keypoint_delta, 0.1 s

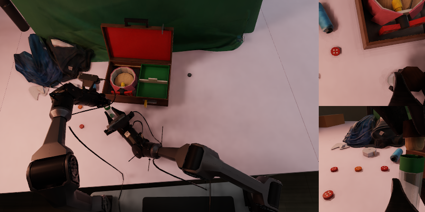R -234 847 362, -66 7 75, 75 8 65, 28. L -250 773 384, 25 90 35, 95 -16 -27, 26. Camera 903, -2 91 42, 100 2 0

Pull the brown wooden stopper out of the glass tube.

R500501500507502506492500493 L498484502474505506522497492
